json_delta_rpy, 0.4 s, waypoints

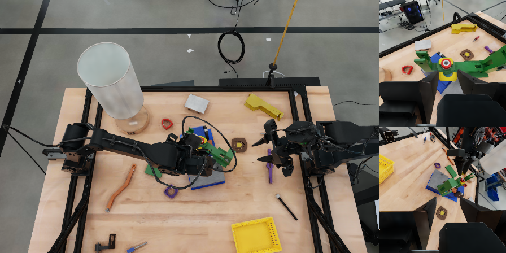R 4 -199 213, 1 75 -66, 77 41 49, 45. L 42 2 157, 60 -37 -71, -54 -84 -2, 35. Camera -271 15 1049, 40 1 -92, 1 -100 -1

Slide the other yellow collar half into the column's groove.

{"right": {"position": {"x": -0.1, "y": -0.2, "z": -0.2}, "rotation": {"roll": -0.1, "pitch": 0.0, "yaw": 0.1}, "grip": 0.56}, "left": {"position": {"x": 7.2, "y": -1.6, "z": -4.7}, "rotation": {"roll": -0.2, "pitch": -0.4, "yaw": 0.8}, "grip": 0.00}}
